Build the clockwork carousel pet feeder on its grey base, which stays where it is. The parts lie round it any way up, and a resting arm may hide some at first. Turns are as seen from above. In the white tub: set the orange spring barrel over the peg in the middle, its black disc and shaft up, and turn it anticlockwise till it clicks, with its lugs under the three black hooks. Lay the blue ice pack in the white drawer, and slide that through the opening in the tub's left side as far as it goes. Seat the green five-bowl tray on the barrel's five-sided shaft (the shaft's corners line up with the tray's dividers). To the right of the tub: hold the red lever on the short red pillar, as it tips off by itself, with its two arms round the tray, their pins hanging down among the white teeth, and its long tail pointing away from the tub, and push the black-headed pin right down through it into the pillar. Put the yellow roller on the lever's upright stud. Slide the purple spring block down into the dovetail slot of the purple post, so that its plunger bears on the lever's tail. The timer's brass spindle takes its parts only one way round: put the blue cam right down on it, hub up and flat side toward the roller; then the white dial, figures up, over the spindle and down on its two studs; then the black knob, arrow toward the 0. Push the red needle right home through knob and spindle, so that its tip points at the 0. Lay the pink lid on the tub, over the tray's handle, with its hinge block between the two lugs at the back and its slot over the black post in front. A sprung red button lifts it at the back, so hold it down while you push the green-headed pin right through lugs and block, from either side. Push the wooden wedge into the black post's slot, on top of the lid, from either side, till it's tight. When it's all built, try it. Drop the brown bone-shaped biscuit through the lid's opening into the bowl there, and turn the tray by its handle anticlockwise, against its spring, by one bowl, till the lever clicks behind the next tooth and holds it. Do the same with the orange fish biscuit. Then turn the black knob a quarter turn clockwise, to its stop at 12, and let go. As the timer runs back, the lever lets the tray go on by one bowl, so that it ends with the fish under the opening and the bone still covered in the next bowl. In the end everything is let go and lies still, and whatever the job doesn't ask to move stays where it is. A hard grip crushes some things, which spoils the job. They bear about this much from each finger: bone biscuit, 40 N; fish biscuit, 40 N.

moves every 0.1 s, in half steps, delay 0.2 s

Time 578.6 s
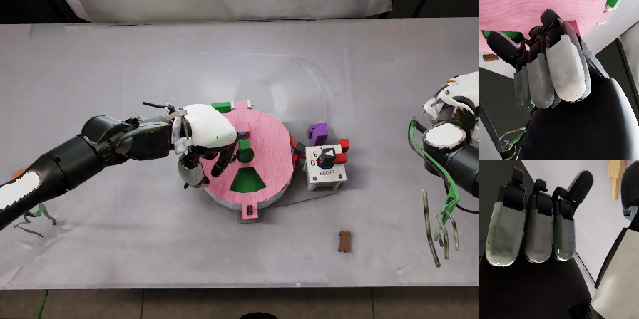C570 R610696336521598500455510411027 L485689310536569437568527568010

R504512502501508504500
R504512502501508504500
R504512502501508504500
R504512502501508504500
R503506503501506504500
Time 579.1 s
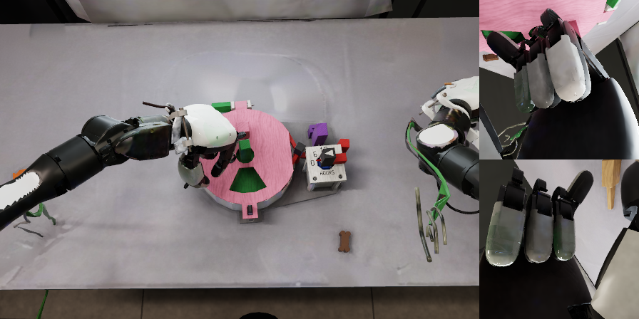C570 R611700335522598499451510413027 L485689310536569437568527568010

R503500503501504504500
R501494504501504504500
R503494503501504504500
R503494503502504506500
R501494504502502506500
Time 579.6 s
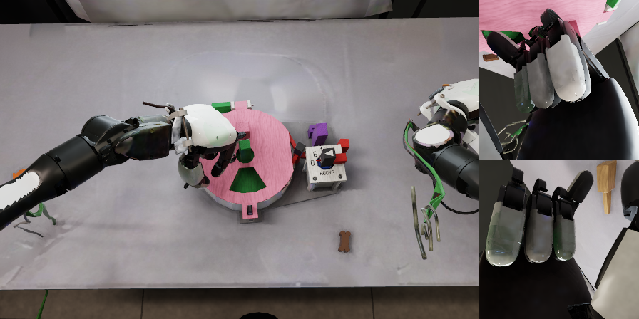C570 R611702335522597497450509414027 L485689310536569437568527568010

R503494503
R504494502
R503496500
hold
hold
